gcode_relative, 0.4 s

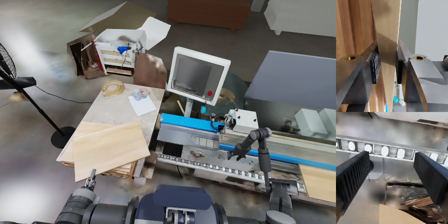R 465 -418 165, -1 3 -100, 0 -100 -3, 58. L 286 548 153, 100 6 -1, 1 0 100, 15. Camera -54 42 1288, 63 3 -78, 8 -100 2

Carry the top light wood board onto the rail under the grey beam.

T1 G91 G1 X0.0 Y0.0 Z-0.1 A0.1 B-0.1 C-0.2 S59.9
T2 G91 G1 X-0.3 Y-3.4 Z0.1 A-0.6 B-0.3 C0.8 S0.0
